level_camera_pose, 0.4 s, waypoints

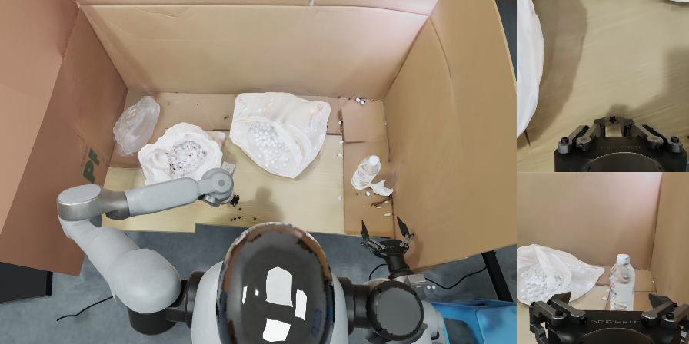R 351 1030 264, -11 28 95, 99 0 11, 102. L -111 1262 387, 5 99 14, 94 0 -35, 20. Camera 1274, 0 93 37, 100 0 0
R588757316489528595599500511102 L472815347505599514594500465020

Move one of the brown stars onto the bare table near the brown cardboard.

L472816346504599514594501465003
